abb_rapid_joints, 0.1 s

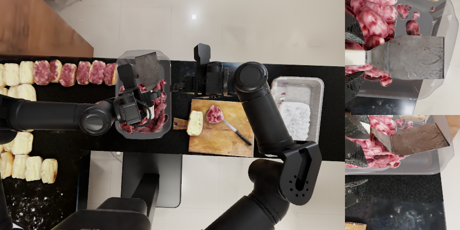R joints -82 -52 80 -75 -153 67 -45, 484 -188 144, 8 43 -90, 5 -90 -43, 23. L joints -96 17 -105 -105 160 -19 72, 467 -72 132, 38 -7 -92, 22 -96 16, 49. Camera 336 -182 803, 5 1 -100, 4 -100 0
T_ROB_R: MoveAbsJ [-82.2,-52.3,79.8,-74.9,-153.2,67.2,-44.8], vmax, fine, tool0;
T_ROB_R: g_MoveTo 23.4;
T_ROB_L: MoveAbsJ [-95.8,16.7,-104.7,-105.3,159.8,-19.1,72.0], vmax, fine, tool0;
T_ROB_L: g_MoveTo 49.4;

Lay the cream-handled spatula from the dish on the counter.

T_ROB_R: g_MoveTo 23.6;
T_ROB_L: MoveAbsJ [-95.6,16.5,-104.9,-104.8,159.7,-18.9,71.7], vmax, fine, tool0;
T_ROB_L: g_MoveTo 50.5;
